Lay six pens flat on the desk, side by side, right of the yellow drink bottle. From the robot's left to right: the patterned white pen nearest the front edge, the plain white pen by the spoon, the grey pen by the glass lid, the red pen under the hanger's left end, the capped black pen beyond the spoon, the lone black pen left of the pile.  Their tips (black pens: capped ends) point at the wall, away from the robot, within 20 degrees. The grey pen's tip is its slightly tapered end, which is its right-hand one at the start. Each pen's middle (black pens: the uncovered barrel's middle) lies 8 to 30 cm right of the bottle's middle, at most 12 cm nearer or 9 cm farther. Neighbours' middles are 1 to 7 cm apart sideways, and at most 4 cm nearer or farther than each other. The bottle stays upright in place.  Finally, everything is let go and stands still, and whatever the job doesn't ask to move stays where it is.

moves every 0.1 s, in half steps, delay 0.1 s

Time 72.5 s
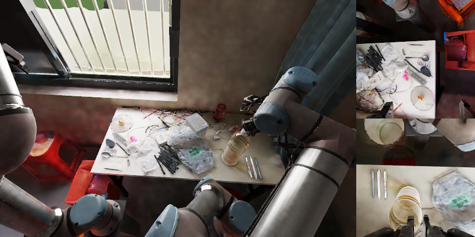C550 R579634343501599514400500506014 L353594380534594503406534505087

R367404466
R355396464
R388418472
R384416472
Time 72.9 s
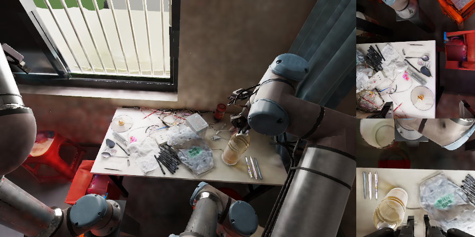C550 R564623340501599514400500506014 L353594380534594503406534505087

R390422472
R388420472
R398426474
R410434477
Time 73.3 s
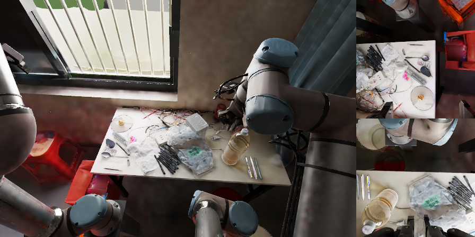C550 R550614337501599514400500506014 L353594380534594503406534505087

R438454483
R460470491
R478482494
R490490498
